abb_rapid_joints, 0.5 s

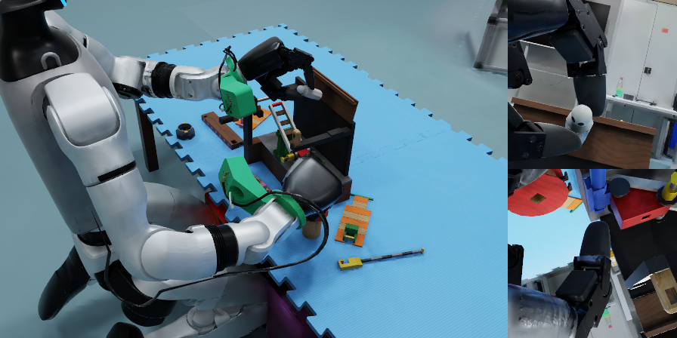R joints -1 -34 8 17 -38 -25 -20, 319 -160 94, 42 48 -77, 75 29 59, 51, tips 3 55 128, 0 115 121, -42 46 51. L joints -44 13 -50 14 33 29 30, 394 -65 217, 57 -56 -61, -51 34 -79, 17, tips -4 -77 126, -5 -101 122, -46 -48 60. Camera -94 -681 655, 41 67 -62, 85 -53 0
T_ROB_R: MoveAbsJ [-1.2,-33.5,7.8,16.9,-38.3,-24.8,-20.2], vmax, fine, tool0;
T_ROB_R: g_MoveTo 50.5;
T_ROB_R: Set_thumb [3.0,54.8,127.8];
T_ROB_R: Set_index [0.3,114.8,120.9];
T_ROB_R: Set_middle [-42.2,45.9,51.0];
T_ROB_L: MoveAbsJ [-43.9,12.5,-49.9,13.7,33.1,28.8,29.5], vmax, fine, tool0;
T_ROB_L: g_MoveTo 17.1;
T_ROB_L: Set_thumb [-4.1,-77.2,126.5];
T_ROB_L: Set_index [-5.2,-101.3,122.1];
T_ROB_L: Set_middle [-46.1,-47.8,60.0];

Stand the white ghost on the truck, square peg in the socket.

T_ROB_R: MoveAbsJ [-0.6,-33.4,8.3,16.9,-39.3,-24.7,-20.6], vmax, fine, tool0;
T_ROB_R: g_MoveTo 57.4;
T_ROB_R: Set_thumb [3.1,55.3,127.8];
T_ROB_R: Set_index [0.4,114.3,120.8];
T_ROB_R: Set_middle [-42.2,45.9,50.9];
T_ROB_L: MoveAbsJ [-46.5,5.8,-47.0,17.2,27.7,37.9,20.8], vmax, fine, tool0;
T_ROB_L: g_MoveTo 0.0;
T_ROB_L: Set_thumb [-4.1,-77.1,126.5];
T_ROB_L: Set_index [-5.2,-101.4,122.1];
